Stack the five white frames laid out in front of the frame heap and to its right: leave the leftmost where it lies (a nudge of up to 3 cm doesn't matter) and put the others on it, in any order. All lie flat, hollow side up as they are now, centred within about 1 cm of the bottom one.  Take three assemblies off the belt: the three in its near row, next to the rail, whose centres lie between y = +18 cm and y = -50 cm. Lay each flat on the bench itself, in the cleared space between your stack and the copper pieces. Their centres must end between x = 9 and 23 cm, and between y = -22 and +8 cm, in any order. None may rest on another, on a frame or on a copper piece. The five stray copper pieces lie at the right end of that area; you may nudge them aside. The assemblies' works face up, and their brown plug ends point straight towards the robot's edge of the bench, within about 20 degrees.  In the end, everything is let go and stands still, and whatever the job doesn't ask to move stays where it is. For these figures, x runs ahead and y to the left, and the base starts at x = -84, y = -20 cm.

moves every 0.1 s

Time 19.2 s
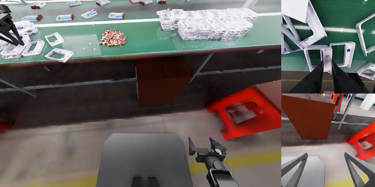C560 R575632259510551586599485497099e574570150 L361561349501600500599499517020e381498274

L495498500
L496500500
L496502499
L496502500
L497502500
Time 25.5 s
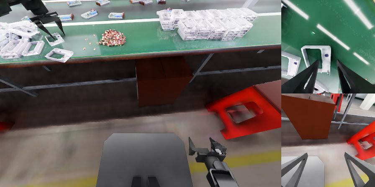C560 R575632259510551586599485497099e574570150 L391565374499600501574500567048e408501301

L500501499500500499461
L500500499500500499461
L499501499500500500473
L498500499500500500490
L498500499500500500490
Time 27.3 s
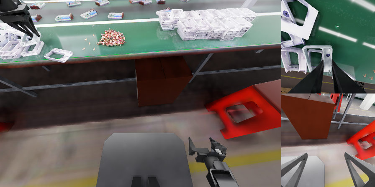C560 R575632259510551586599485497099e574570150 L374558359501600500591499540020e389496283

L471493478501510501490
L475493480501511501490
L477493482501509500490
L484493489500505500490
L486494492500503501490
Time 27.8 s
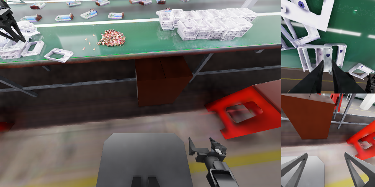C560 R575632259510551586599485497099e574570150 L365558351502600500597498525020e381496275

L487495493501504502490
L484495491502503501490
L485495491501502501490
L489494495501502501490
L493496499
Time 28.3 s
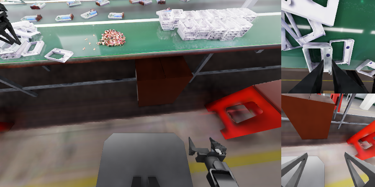C560 R575632259510551586599485497099e574570150 L361559347502600500598498518020e379497272

L493499499
L493502498
L493504497500500501490
L495502498
L495501499
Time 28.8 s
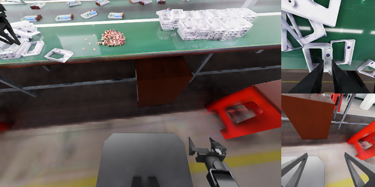C560 R575632259510551586599485497099e574570150 L360559347502600501599498517020e379497271

L496501499
L496501499
L495501498
L496501499
L496500499
L497500499
hold
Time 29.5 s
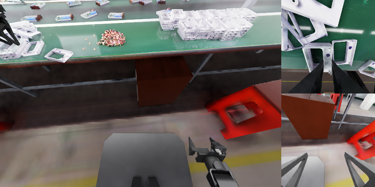C560 R575632259510551586599485497099e574570150 L359559347501600501598499518020e379497271

hold
hold
L500500500500500501531
L500499500500501500531
L502498501500501499524
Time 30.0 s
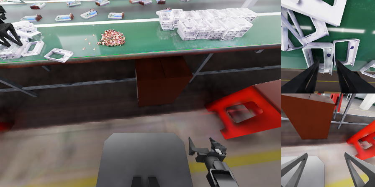C560 R575632259510551586599485497099e574570150 L359560347500600500599500517044e379497271

L502497502501500500505
L502498503
L503498502
L502499501
L502492501
L502486501
L513482506501499500500
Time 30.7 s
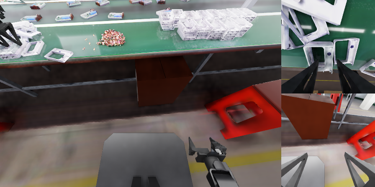C560 R575632259510551586599485497099e574570150 L358559346500600500598500519049e379497272

L523481512502498500500
L533491514501499500500
L537497516500500500500
L536499515500501500500
L529499513
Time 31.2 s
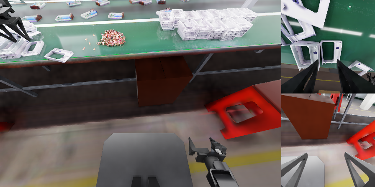C560 R575632259510551586599485497099e574570150 L369557350500600499597501525049e381494273

L519499508
L514504506
L512507505501500500500
L512507505
L512509505
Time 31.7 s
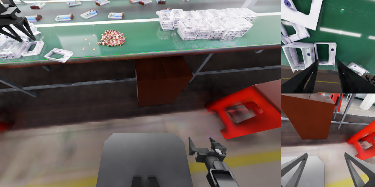C560 R575632259510551586599485497099e574570150 L372558352499600501596500527049e382494274

L511510504
L511509504499501499500
L511508504
L510508504500500500500
L509506503
